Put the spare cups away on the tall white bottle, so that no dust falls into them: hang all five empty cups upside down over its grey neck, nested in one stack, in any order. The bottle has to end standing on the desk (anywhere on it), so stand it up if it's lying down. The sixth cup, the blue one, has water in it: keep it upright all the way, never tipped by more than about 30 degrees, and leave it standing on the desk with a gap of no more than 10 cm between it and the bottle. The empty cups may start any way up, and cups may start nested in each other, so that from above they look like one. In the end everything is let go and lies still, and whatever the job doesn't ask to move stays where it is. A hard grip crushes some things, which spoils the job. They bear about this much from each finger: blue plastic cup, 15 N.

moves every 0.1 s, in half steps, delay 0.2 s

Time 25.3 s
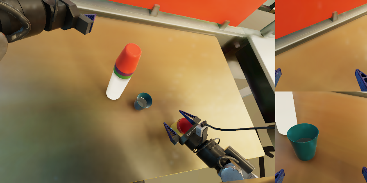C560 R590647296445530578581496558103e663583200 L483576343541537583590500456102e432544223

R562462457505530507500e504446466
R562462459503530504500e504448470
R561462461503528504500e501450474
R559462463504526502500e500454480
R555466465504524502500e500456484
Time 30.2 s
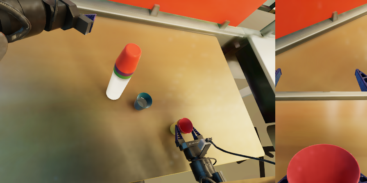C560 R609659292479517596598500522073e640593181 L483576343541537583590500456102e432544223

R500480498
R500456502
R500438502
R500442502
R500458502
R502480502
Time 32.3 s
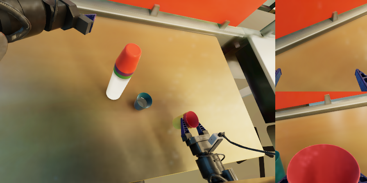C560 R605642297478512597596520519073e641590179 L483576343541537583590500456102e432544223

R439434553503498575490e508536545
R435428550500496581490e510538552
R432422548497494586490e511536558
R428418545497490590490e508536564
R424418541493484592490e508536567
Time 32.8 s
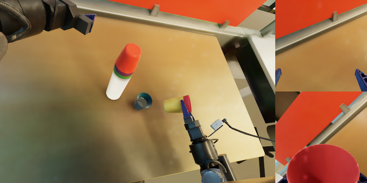C560 R591627310476496597563576518073e644598190 L483576343541537583590500456102e432544223

R425418535488480593490e505532571
R424418529486478593490e505528573
R423422523483474589490e502526577
R423426517479470586490e501520577
R424428511478468582490e499516576
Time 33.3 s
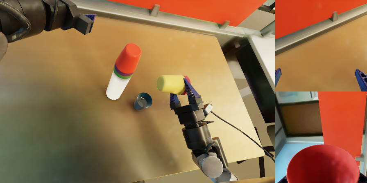C560 R573607319470484594481598510073e645606208 L483576343541537583590500456102e432544223

R425436505474468577490e497512576
R426442499471466571490e495508574
R428448493472466565490e495504570
R435454490473468557490e494500566
R439462488471470551490e494498562
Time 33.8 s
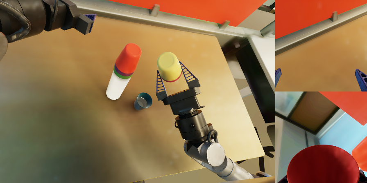C560 R554591321457481588423558474073e645609226 L483576343541537583590500456102e432544223

R445466485472472543490e493496554
R450472484475474537490e494494548
R460478485478478530490e495494540
R467484488483482522490e496494532
R477488491488488517490e495496524
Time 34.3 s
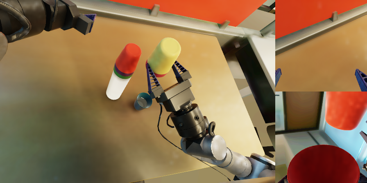C560 R540583318443482580418513444073e644608240 L483576343541537583590500456102e432544223

R485494494493494509490e496498514
R493498495e497500506
hold
hold
hold
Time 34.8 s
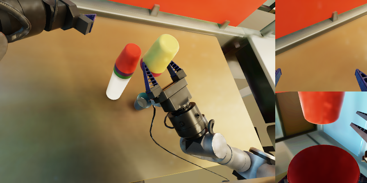C560 R536581317439483577422500438073e643608245 L483576343541537583590500456102e432544223

hold
R493498509
R486498518
R471502539
R461502554
R473500537
R476502533
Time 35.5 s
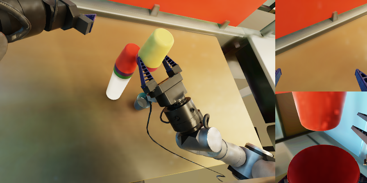C560 R532581322439482577422499438073e639608249 L483576343541537583590500456102e432544223

R466508544
R471516541
R483524526
R495536511
R500540504
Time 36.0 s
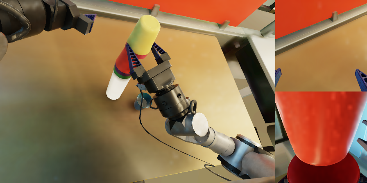C560 R525583331439482577422500438073e631609255 L483576343541537583590500456102e432544223

R502552502
R500556502
R500556504
R500550502
R500536500
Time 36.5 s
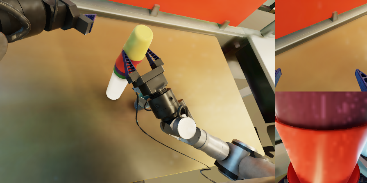C560 R524594332439481577422500438073e629612251 L483576343541537583590500456102e432544223

R500524500
R500512500498500500532
R500506500498500500532
R500504500500500500525
R500504500500500500507
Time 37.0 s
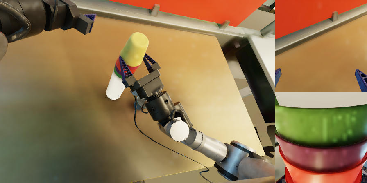C560 R524600332439482577422500438087e628612250 L483576343541537583590500456102e432544223

R500504502
hold
hold
R512486483
R526472469
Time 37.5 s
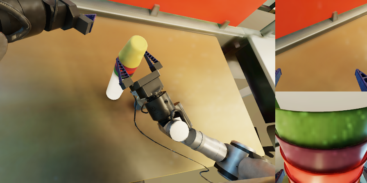C560 R524600332439482577422500438103e629612250 L483576343541537583590500456102e432544223

R540454453
R545442443
R556434442
R563434449
R565440464
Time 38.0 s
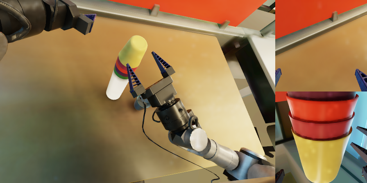C560 R532590322438483577422500438103e638610244 L483576343541537583590500456102e432544223

R562444475
R552456484
R540466487
R521484493
R508494499
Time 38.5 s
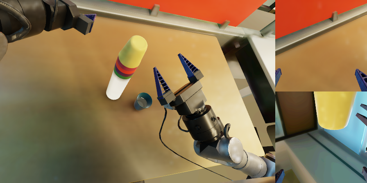C560 R547577314438482577422500437103e653602239 L483576343541537583590500456102e432544223

hold
hold
hold
hold
hold
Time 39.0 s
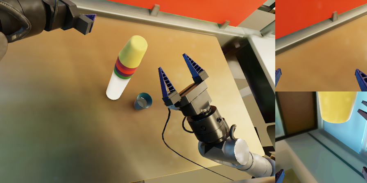C560 R548576314439482577422500438103e655600239 L483576343541537583590500456102e432544223

hold
hold
hold
hold
hold
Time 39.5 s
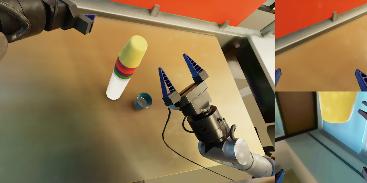C560 R549576314439482577422500438103e655600239 L483576343541537583590500456102e432544223

hold
hold
hold
hold
hold
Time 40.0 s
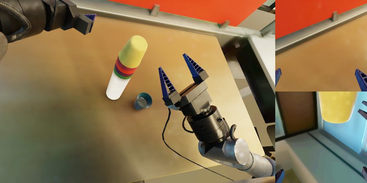C560 R549576314439482577422500438103e655600239 L483576343541537583590500456102e432544223

done
